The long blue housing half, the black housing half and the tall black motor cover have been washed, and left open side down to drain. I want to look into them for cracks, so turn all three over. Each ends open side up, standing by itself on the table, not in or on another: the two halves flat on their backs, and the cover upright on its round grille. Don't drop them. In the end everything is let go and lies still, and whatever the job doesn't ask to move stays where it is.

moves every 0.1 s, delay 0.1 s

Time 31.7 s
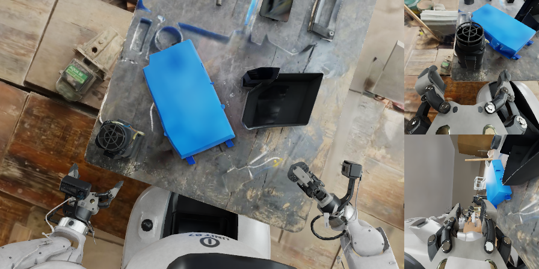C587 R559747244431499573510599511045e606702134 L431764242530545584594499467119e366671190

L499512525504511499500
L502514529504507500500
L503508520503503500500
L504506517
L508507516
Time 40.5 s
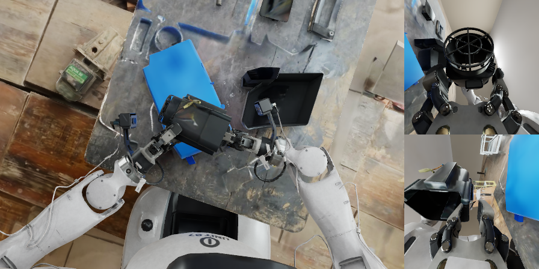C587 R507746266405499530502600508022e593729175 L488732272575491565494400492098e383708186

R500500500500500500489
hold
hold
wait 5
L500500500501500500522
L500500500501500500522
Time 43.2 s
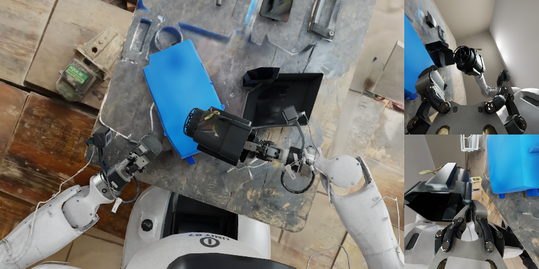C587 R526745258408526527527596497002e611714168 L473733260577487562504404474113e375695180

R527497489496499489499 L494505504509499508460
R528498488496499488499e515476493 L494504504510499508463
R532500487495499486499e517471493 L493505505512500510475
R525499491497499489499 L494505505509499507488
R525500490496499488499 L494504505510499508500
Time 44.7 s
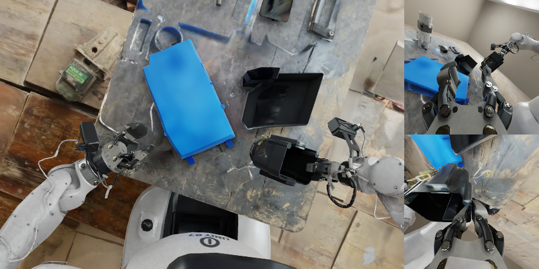C587 R569746243452587506585549478002e630669171 L466734264585485551539453421051e377699177

R525513494493498482499e492580492 L492502508516499511500
R529516494492500480499e491589492 L491501508516499511500
R534521493490501477499e489587498 L494502506509499507500
R534524495490501475499e487585504 L496501505503499503500
R527528496491501479499e486582503 L498501503
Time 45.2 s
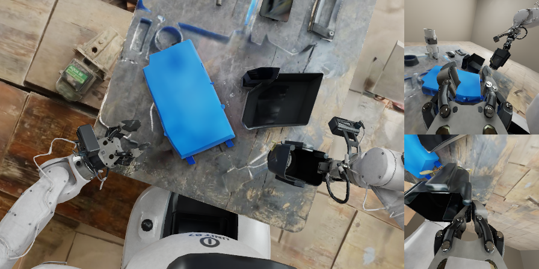C587 R578751242475597496595523479002e630668178 L464734265587487547544478413051e377699178

R514527497494501487499e486579498 L498502503
R505520497496500494499e487573489 L498502502
R504511500499500497499e489567483 L498502502
R503509501e490566479 L498502502
R502509500e490564478 L498502502
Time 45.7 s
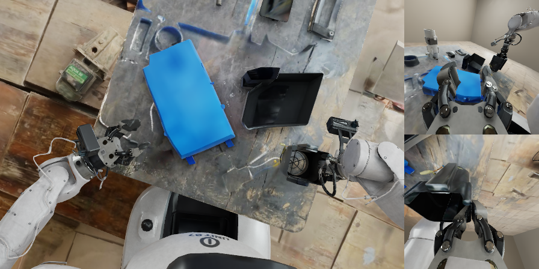C587 R583760241492599489597505477002e629671186 L464734266587487547544478413051e377699178

R502508499e491564478 L498502502
R502508500e491563478 L499501501
R501508500e491562478
R501508500e491562478
R501506500e492561477
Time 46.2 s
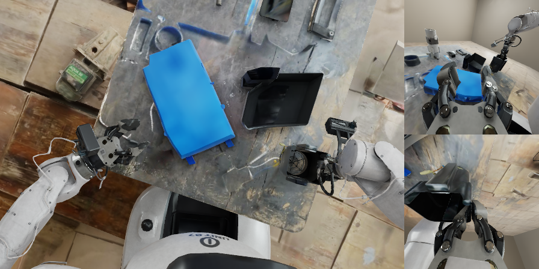C587 R584764241492599489597505477002e629672187 L464735266587487548545479413051e377699178

R501503500e492560476
Re492560475
Re492560475
Re492560475
R501501500500500499527
R501501500500500499527
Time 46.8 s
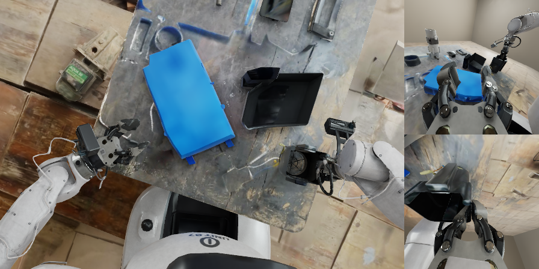C587 R584765241492599489597505477005e628672187 L464735266587487548545479413051e377699178

R501500500500500499520
hold
hold
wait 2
R503478504
R504456507501499500500
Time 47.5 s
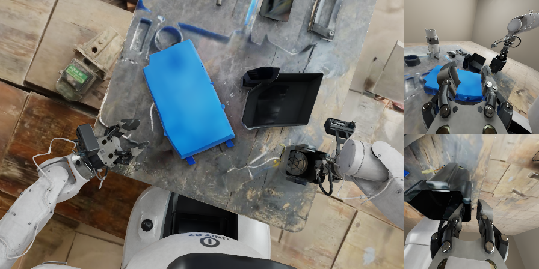C587 R584764240493599488597504477028e628671188 L464735266587487548545479413051e377699178

R503451519506496500514
R501458525509493500514
R494473530510491500509e499484508
R488484533511491500500e497483517
R490491527508492499500
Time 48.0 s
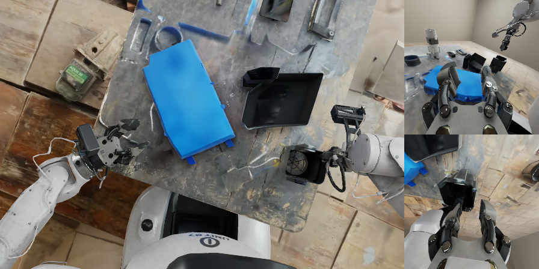C587 R583746250494600499599506488042e629666187 L464735266587487548545479413051e377699178

R486497525507493500500
R479503526507493500500
R475505527507493500500
R473508524506493500500
R472511521506494500500e488493529
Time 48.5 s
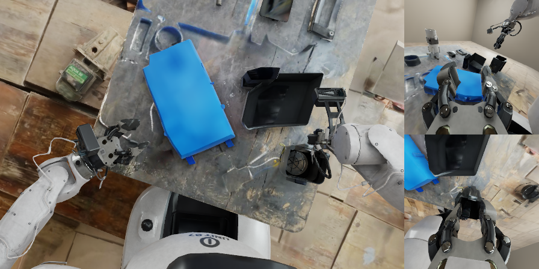C587 R573745264494599512600506502042e626663198 L464735266587487548545479413051e377699178

R471512519506494500500e486492529
R485507511503496499500
R483509508503496499500
R475514510505495500500
R468517510506493500500
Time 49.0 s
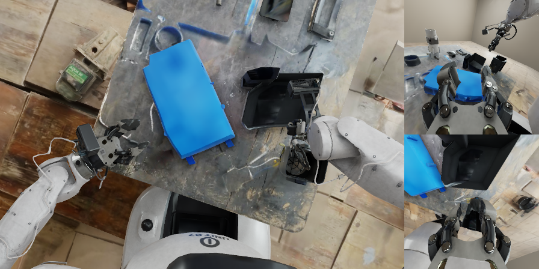C587 R561750272493598520599505511042e620661210 L464735266587487548545479413051e377699178

R481510505503496500500e488494517
R480511500503497500500e488492517
R476514502505495499500
R468519497505493500500
R469521490505494500500
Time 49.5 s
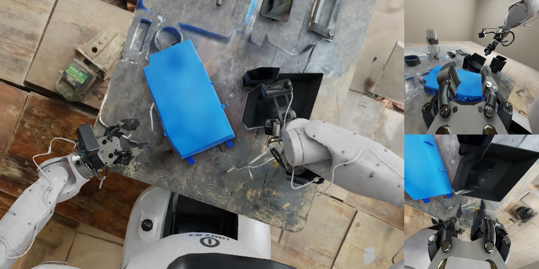C587 R548757274491595528598503520042e614662219 L464735266587487548545479413051e377699178

R470520485505494500500e483505518
R470520482504494500500e481503519
R476519479504494499500
R477519475504495500500
R479518473503495500500
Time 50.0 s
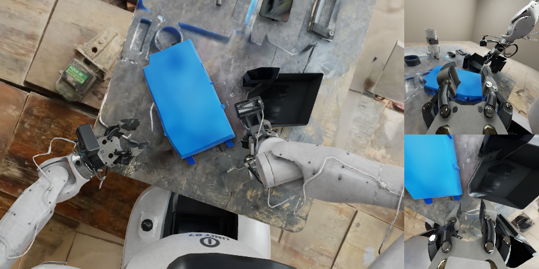C587 R535766268489592537596500530042e606667227 L464735266587487548545479413051e377699178

R485512480501497501500e487502511
R489509484501498501500e487497510
R493506487503497499500
R493507484
R493507486500498500500
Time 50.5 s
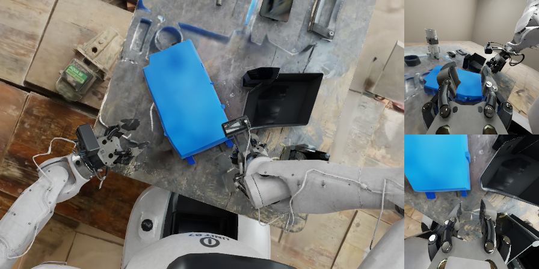C587 R529771260487590541594499534042e602670231 L464735266587487548545479413051e377699178

R494506490e490498508
R495504492501499500500e488494509
R496503494
R497503494
R497504493501499500500
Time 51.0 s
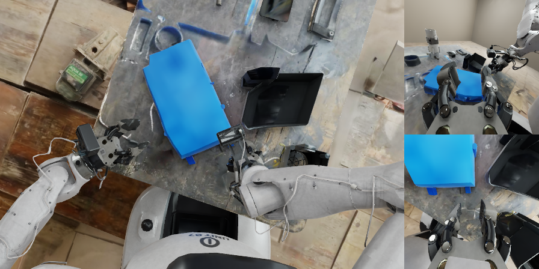C587 R526773254486590541593498536042e598671234 L464735266587487548545479413051e377699178

R496503493e489495508
R497502494e486489509
hold
hold
hold
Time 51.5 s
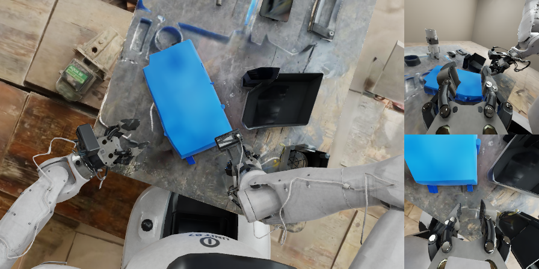C587 R525774252486590542593497537042e594670236 L464735266587487548545479413051e377699178

hold
R498515503
R498530506
R499532505
R499528505e479507509
R498524507e474500512
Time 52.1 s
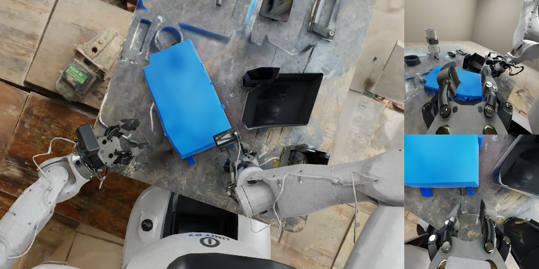C587 R524784254485590542593498537042e590675238 L464735266587487548545479413051e377699178

R500520508
R500515507
R500509503
R500508503
R499508504e481494507
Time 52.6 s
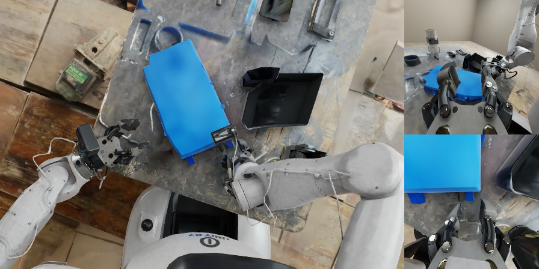C587 R523791257486590542593498537042e582676241 L464735266587487548545479413051e377699178

R499508504e478493507
R500506505
R501507505
R500507504e484497504
R499507502e480495505
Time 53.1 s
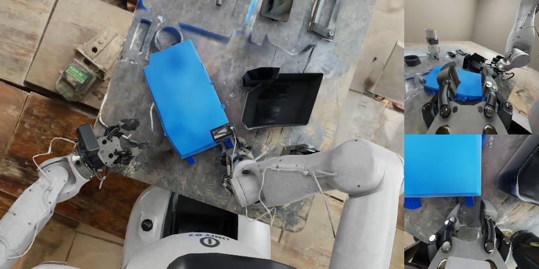C587 R522795258486590542593498537042e574674243 L464735266587487548545479413051e377699178

R500503504501499500460
R501501503500500500460
R501500502500500500472
R500500501500500500480
R500500501500500500480
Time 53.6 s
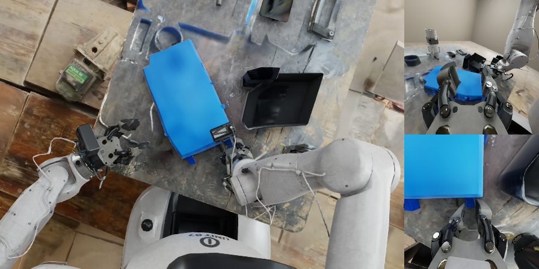C587 R522796259485590542593498537021e570673244 L464735266587487548545479413051e377699178

R500500501501500500480
hold
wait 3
R498496501498502504490 L499505511494495497500
R496492501496505509490 L498511521488490494500
R495488502495507513490 L498514523485489493500
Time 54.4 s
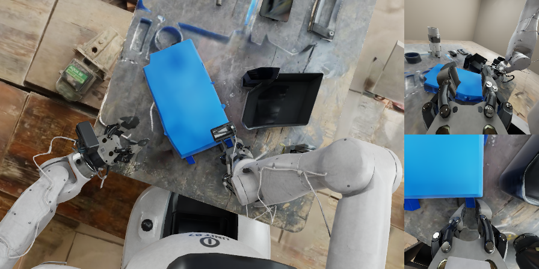C587 R522796258482590540594502535021e571672244 L463736269584488553548472417051e378700178

R494486502495507514490e510484499 L497514521485490494500
R492484503495508515490e508483499 L497515519485492494500
R493483504495508515490 L497516518484492493500
R493482504494509515490 L498516517484492493500
R493481503494509515490 L498516514484493493500
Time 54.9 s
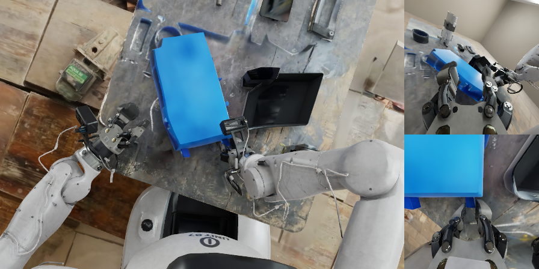C587 R518790259466587535593528523021e578667243 L461743279574496568556447436051e381705177

R490479504494509516490e514489495 L499517512483494492500
R491478504494509516490e511489495 L499517511483495492500
R492478505494509515490 L501516509484496492500
R492478505494509515490 L501516508484496492500e508509500
R491477505493509515490 L503516506484496491500e509509500
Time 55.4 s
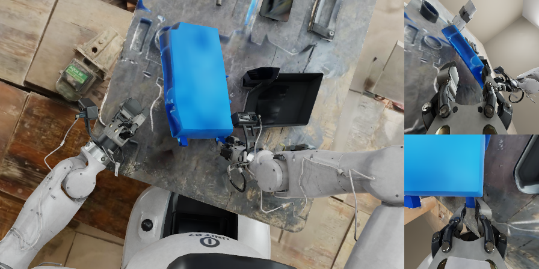C587 R514779260446578533582557501020e588663239 L460753286566510575551422465051e384708179

R490476505493509515490e512494494 L504514506484496490500
R490476507493509515490e510493494 L506514505484498490500
R491477506492508515490 L507513503484499490500
R492476507492508515490 L509512502484498490500
R492476508492508515490 L511511501484498489500
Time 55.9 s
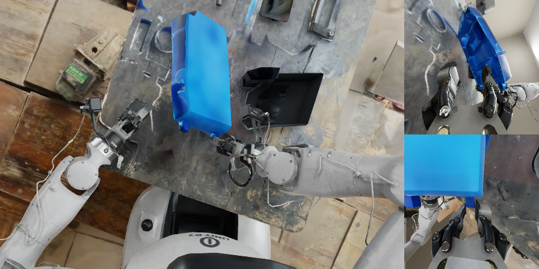C587 R509768262432566532563575481020e595662235 L462761288565521573537407494051e387712180

R491476508491508516490e508498495 L513509500485499488500
R491477508491508516490e505498496 L512508501485500488500
R493479508492507514490 L514507501485500488500
R494479509491508515490 L515505501486500488500e513512501
R494479510491508515490 L517503500486500487500e515512501
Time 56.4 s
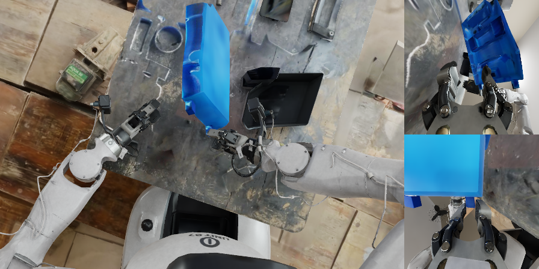C587 R505757266420550534537584460020e600662232 L469767287569527567517404522051e391715182

R495480510492507515490e504502497 L516502502487499486500
R497488506495504509490e497497502 L510500502493500492500
R498492504496503507490 L509500502494500493500
R497489505495504509490 L510499502492500491500
R497489506495504509490e499500501 L511499502493500491500
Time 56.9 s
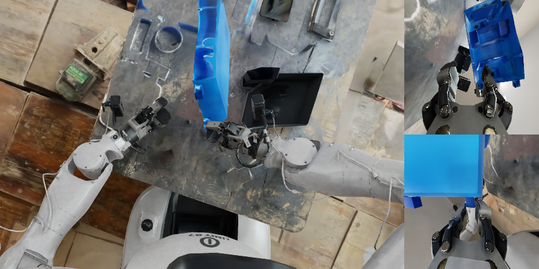C587 R503749270415538537515584448020e602664231 L475768288574526562499408539051e396719183

R497492504496502506490e494495504 L508499501496500494500
R499498500 L507499501496500495500
L508499501495500495500
L508498501496500494500
Re491492506 L508498501496500494500
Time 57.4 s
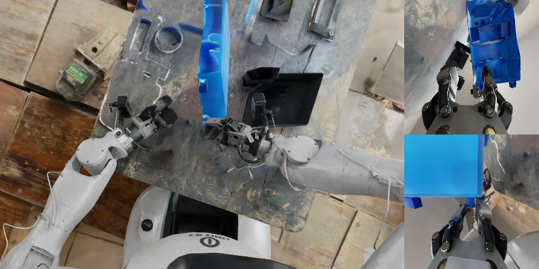C587 R502747272414533538507583444021e602663231 L479768288576524560490413548051e399721184

Re489490507 L508499502495500494500
L507499502497500496500
L503499501
hold
hold
